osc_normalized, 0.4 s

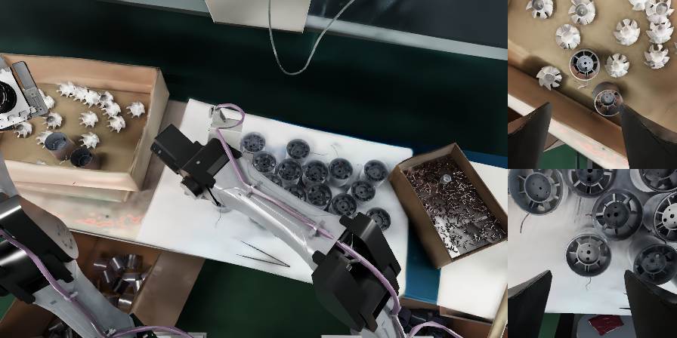R 321 99 100, 46 -7 -88, -16 -99 0, 72. L 434 489 191, 50 25 -83, 45 -89 0, 66. Camera 49 25 814, 41 1 -91, 2 -100 0

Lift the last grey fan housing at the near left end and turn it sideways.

[0.002, 0.001, -0.003, -0.012, 0.006, -0.007, -0.68, 0.000, 0.000, 0.000, 0.000, 0.000, 0.000, -0.52]
